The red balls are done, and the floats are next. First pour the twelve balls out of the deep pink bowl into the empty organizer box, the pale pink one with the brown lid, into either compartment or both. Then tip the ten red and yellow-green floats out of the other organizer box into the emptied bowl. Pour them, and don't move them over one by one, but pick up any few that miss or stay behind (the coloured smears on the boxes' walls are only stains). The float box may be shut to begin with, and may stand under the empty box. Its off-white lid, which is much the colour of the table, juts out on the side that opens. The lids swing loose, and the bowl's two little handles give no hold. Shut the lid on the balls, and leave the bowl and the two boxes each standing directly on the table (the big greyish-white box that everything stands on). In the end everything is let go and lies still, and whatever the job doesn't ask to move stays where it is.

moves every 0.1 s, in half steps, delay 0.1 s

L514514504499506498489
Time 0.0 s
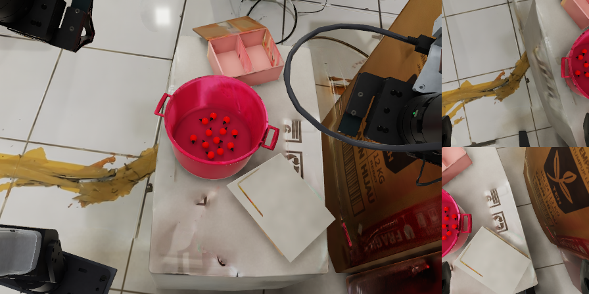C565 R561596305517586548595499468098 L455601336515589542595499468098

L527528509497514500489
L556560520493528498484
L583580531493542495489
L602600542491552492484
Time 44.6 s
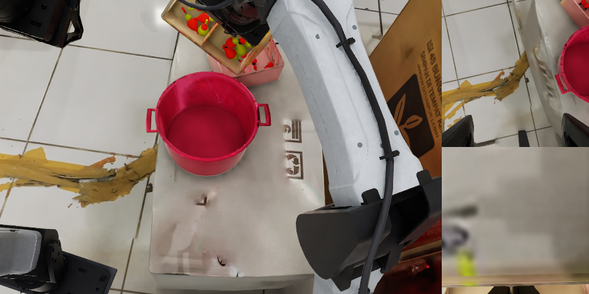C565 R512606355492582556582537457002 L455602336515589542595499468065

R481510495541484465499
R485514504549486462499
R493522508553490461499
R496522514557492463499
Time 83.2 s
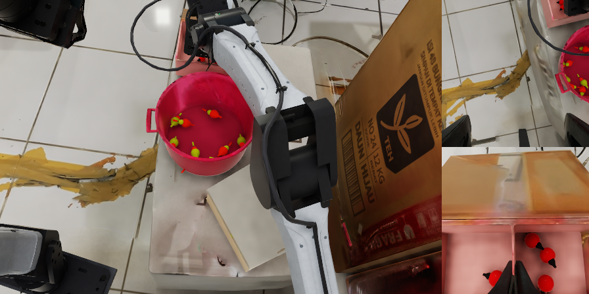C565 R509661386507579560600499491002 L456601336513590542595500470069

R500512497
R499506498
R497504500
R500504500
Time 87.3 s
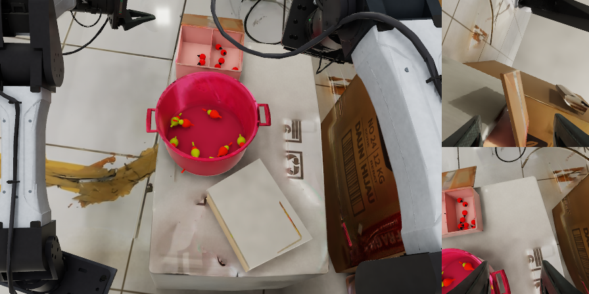C565 R546607346514581557597501476039 L481666413593529524518410539053

R562456329483506501500 L546538500490506487500
R551470325481506502500 L527528499494504492500
R544478323481506502500 L512524499495502494500
R531492351481504502500 L505524496493502495500
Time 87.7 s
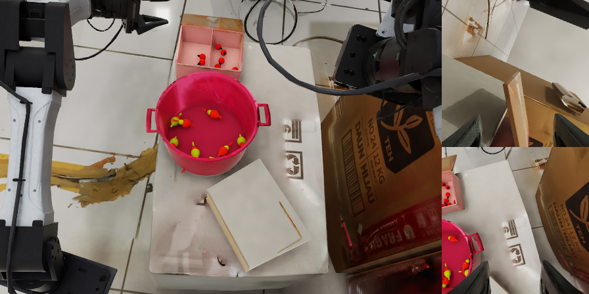C565 R557596323516582555595501470039 L487669414594526521515410541053

R519502378481502502500 L503526495493502495500
R506514424484498502500 L502528493492502496500
R500524452484496502500 L504530492492502496500
R496524470486496501500 L503528490492502496500
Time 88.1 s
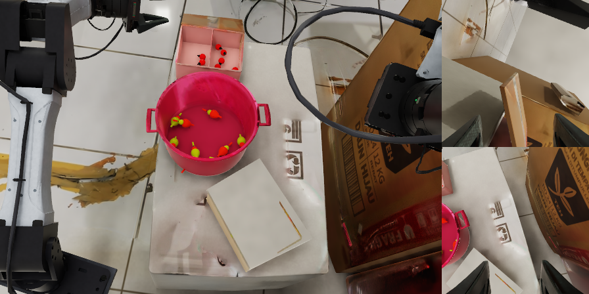C565 R561593309518583553594501467039 L487669414595525521515410541053

R495518474490496500500 L502518493493502498500
R497516477490498500500 L502506496
R497516477493498501500
R497510480493498501500 L502496499
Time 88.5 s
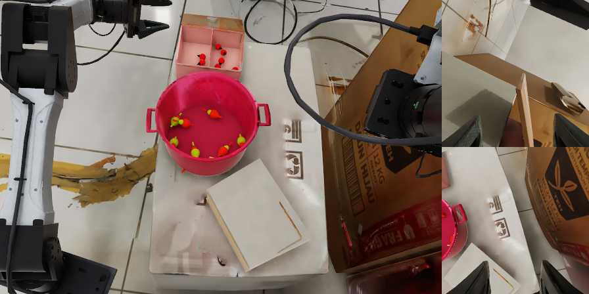C565 R561594307517585550595500468039 L487672413595524520514411543053

R498504484
R499498493
hold
hold
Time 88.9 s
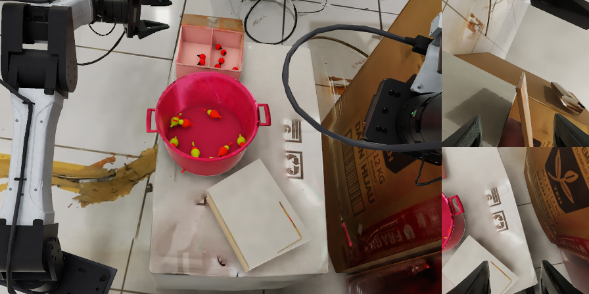C565 R561596305516586547595499469039 L487672413595524520514411544053

hold
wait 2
L508496501504502499500
L517496499504502499500
L538494496507504499500
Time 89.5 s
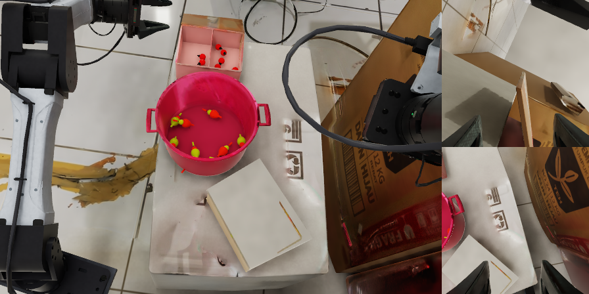C565 R561596305516586547595499469039 L487672413595524519514411544053

L552494495507506499500
L559496491504504499500
L556496494
L543498497
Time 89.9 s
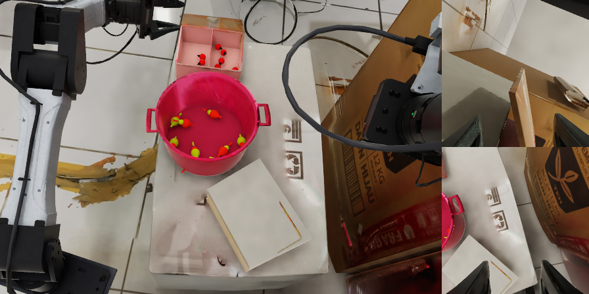C565 R561596305516586548595499469039 L496672411596523516515410540053

L531490506501494502500
L517486512504492502500
L508484514504492502500
L502480516504492502500
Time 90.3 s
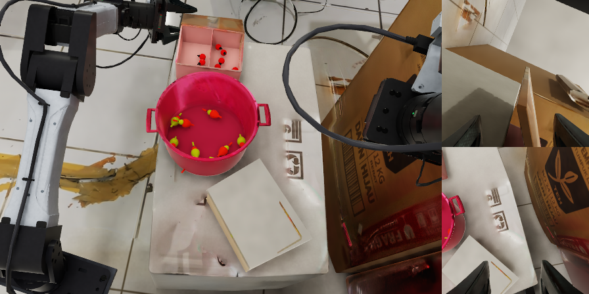C565 R561595305516586548595499469039 L502673410596522514515410541053

L499472518502494503500
L499460524513496500500
L499448528523498500500
L500440526544500498494
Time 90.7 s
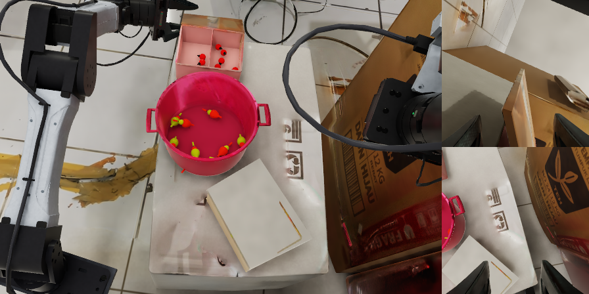C565 R561595305516586548595499469039 L503671412596522515514409539053

L499434521563502496494
L498424514583504496492
L499414508594504497495
L500394503604504502495
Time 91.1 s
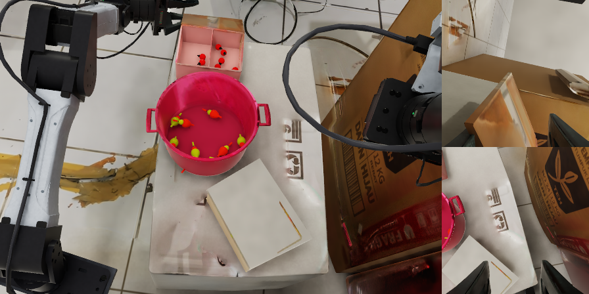C565 R561595305516586548595499469039 L503668413597517518514402517045

L498374501612504506500
L499364493617504512500
L500366487619502516500
L500382474616502518500
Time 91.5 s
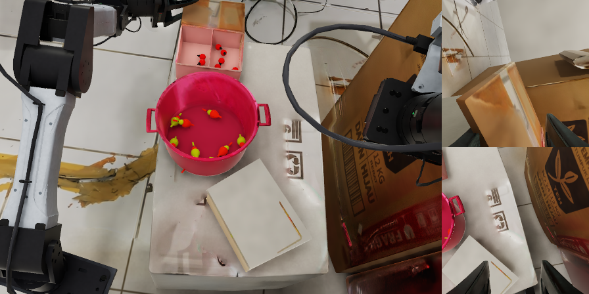C565 R561595305516586548595499469039 L503661411597512520516403480042

L500398467614500519500
L498414458611498522495
L497420454613498523495
L497426451613498523500
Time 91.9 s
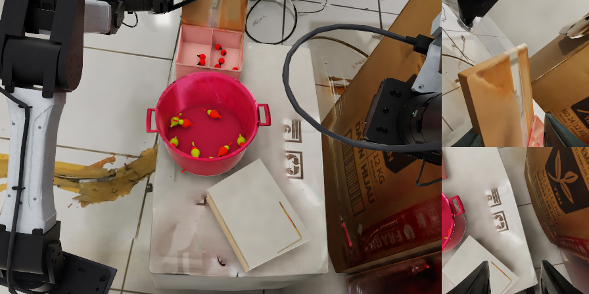C565 R561595305516586548595499469039 L503649403597510522523429433038

L497428451615498524500
L497438454614496525500
L494446457614496525500
L493456452612496526505
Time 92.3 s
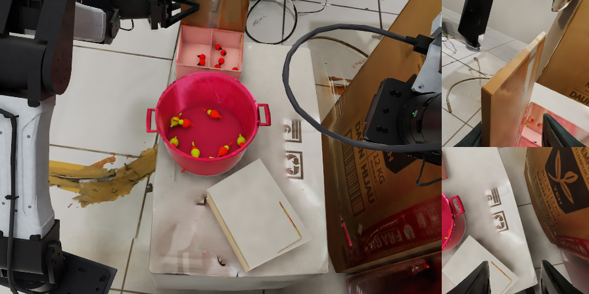C565 R561595305516586548595499469039 L502645395597510524526464410037

L492464448611496525505
L491480441607496526509
L490490439604496525506
L490504445595494524509
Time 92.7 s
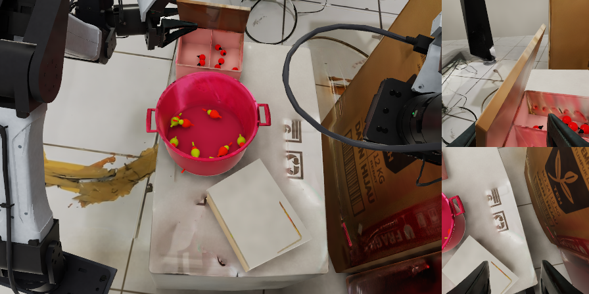C565 R561595305516586548595499469039 L501646384596510527525516404045

L489510453590494524506
L478508466574494520500
L467500475562494517500
L446484479547494511500
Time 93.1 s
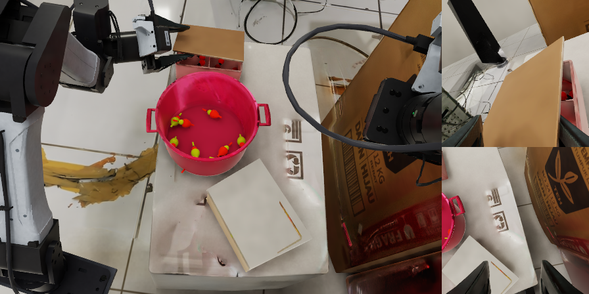C565 R561595305516586548595499469039 L500653375595511528520550415052

L424478478532492508500
L416458480521492504509
L424440481515496503509
L448418480511500501514
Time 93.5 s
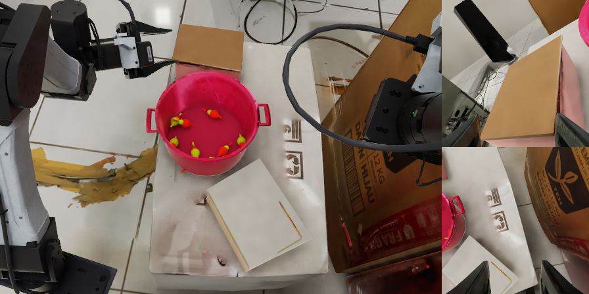C565 R561595305516586548595499469039 L490652373594510532519562424058

L461412477504500502509
L473428478500500500505
L476444483
L481472489494498499500
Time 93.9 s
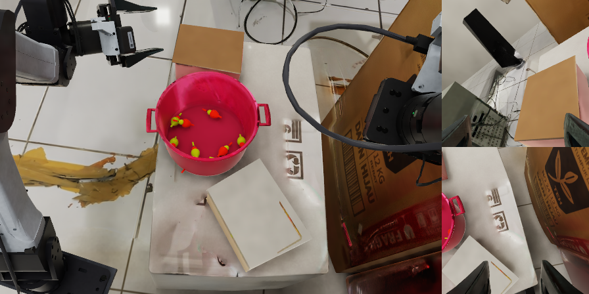C565 R561595305516586548595499469039 L485638371594509532518567428069

L485486494494498499500
L488486497
L487484500
L488482501
